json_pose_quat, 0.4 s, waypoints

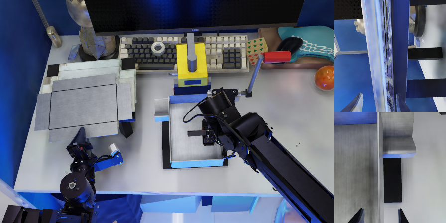R 447 -84 181, 54 3 -84, 1 -100 -3, 31. L 472 277 145, 100 8 0, 0 1 -100, 32. Camera 3 3 1011, 52 5 -85, -2 -100 -7
{"right": {"position": [0.447, -0.084, 0.181], "rotation": [0.016, -0.960, 0.002, -0.279], "gripper": 0.031}, "left": {"position": [0.472, 0.277, 0.145], "rotation": [0.523, -0.518, 0.479, -0.477], "gripper": 0.032}}

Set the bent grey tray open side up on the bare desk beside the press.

{"right": {"position": [0.447, -0.083, 0.176], "rotation": [0.013, -0.961, 0.000, -0.275], "gripper": 0.030}, "left": {"rotation": [0.524, -0.518, 0.479, -0.478]}}
